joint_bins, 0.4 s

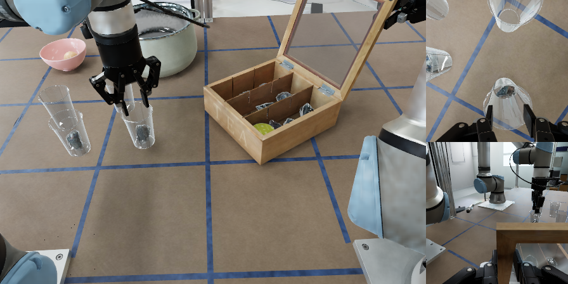R joints 58 -59 80 -40 -65 -172, 463 -367 239, -50 82 -29, 86 52 0, 24. L joints -103 -92 -125 -52 90 -44, 387 146 110, 0 0 -100, 51 -86 0, 44. Camera -146 -13 534, 70 0 -71, -3 -100 -3

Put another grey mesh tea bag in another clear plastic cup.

128 128 128 128 128 128 0 119 125 144 115 128 119 126
